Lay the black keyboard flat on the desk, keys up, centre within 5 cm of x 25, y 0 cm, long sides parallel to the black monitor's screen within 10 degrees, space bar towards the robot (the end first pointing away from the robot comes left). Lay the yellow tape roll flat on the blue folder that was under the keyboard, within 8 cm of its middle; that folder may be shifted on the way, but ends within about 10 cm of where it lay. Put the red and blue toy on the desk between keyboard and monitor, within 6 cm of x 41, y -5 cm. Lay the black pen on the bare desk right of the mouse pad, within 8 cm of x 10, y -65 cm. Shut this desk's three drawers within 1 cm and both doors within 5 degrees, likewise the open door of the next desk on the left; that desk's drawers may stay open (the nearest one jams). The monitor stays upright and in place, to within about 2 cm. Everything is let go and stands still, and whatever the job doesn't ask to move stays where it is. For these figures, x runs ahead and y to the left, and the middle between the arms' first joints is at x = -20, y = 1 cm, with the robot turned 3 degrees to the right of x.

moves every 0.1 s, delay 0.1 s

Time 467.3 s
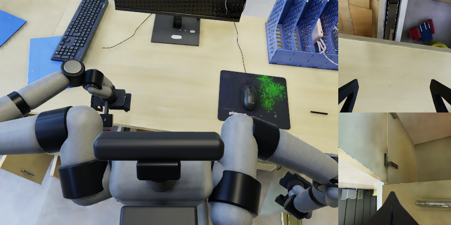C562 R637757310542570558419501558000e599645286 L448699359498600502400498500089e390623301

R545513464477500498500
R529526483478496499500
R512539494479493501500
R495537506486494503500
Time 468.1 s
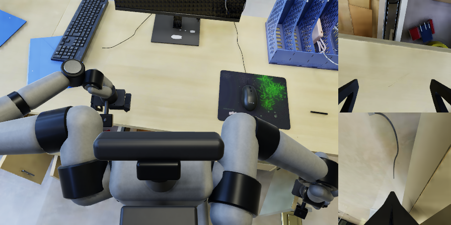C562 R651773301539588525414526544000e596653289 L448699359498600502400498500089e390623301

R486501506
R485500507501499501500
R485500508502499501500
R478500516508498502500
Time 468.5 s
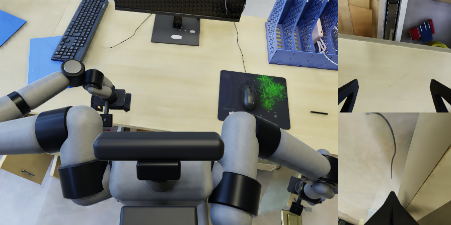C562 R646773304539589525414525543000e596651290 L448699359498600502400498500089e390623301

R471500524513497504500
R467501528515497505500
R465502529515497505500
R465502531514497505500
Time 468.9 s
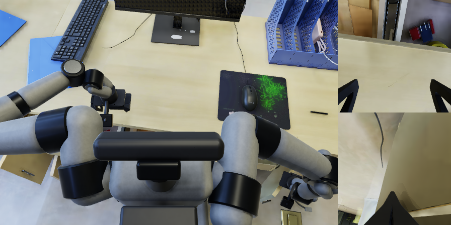C562 R637772314535584541411516543000e596650290 L448699359498600502400498500089e390623301

R466503533513497505500
R470503536512497503500
R472502539511497502500
R476502540511498501500
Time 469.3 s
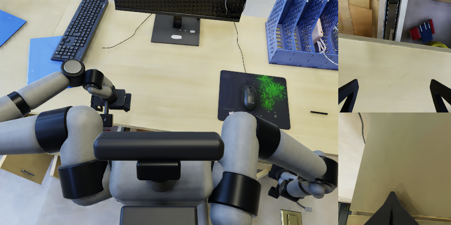C562 R627773327530578556409505542000e595654290 L448699359498600502400498500089e390623301

R480501543512499500500e493516502
R484501542511500498500
R489501537510501497500
R492503526506501498500
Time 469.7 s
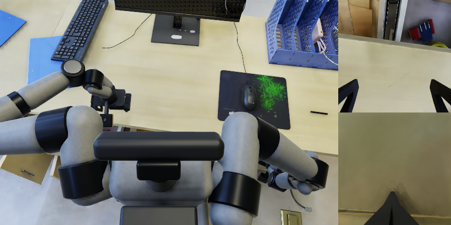C562 R620773344529568567409499541000e592660292 L448699359498600502400498500089e390623301

R498501519503501499500
R501500514
R503500514
R501500509
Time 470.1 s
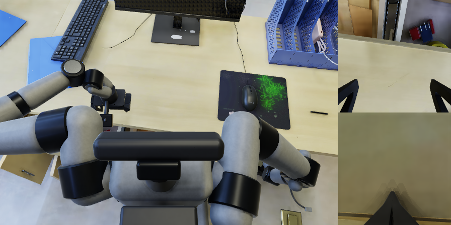C562 R619773351531565570409499541000e589663294 L448699359498600502400498500089e390623301

R500500504
hold
hold
R492498483500499501500
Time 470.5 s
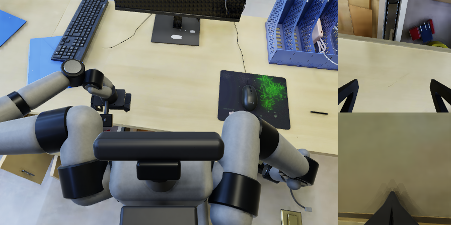C562 R619773353531564570409499541000e589663294 L448699359498600502400498500089e390623301

R485495466500499502500
R479493445499498504500
R481492434498498505500
R479490432498498505500
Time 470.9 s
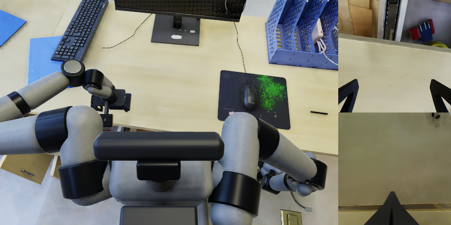C562 R611771340526565571408494538000e592659290 L448699359498600502400498500089e390623301

R476490434499498505500
R469489438500498507500
R464488441500498508500
R455487450500498511500
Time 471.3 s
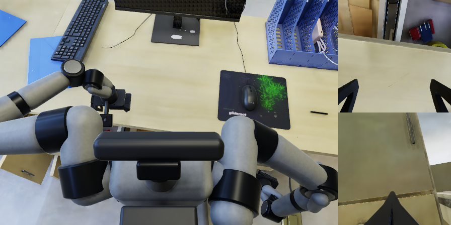C562 R600767316518567572407486535000e595655283 L448699359498600502400498500089e390623301

R447486458500499512500
R440484476502500514500
R436484488503501515500
R442486499503501514500
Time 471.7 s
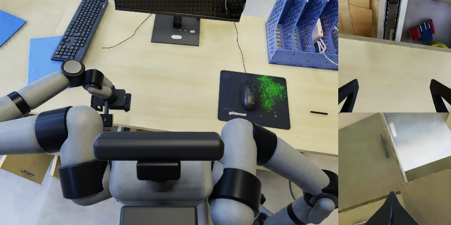C562 R579762303504568573411470534000e595654279 L448699359498600502400498500089e390623301

R447488501503501512500
R462491504502501509500
R474493507502501506500
R487495510501501503500
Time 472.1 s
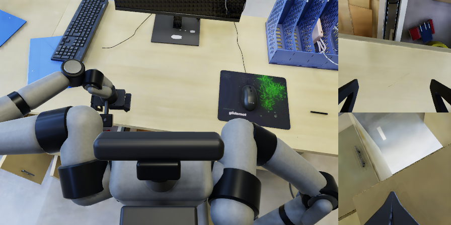C562 R560757303495565575416456532000e594656279 L448699359498600502400498500089e390623301

R494498511
R498499512
R500499513
R501500514501501501500
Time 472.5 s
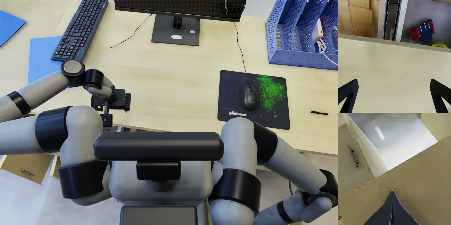C562 R558757308494565576417454532000e594655280 L448699359498600502400498500089e390623301

R502500517
R505501525
R506500538502501499500
R508498550505502498500
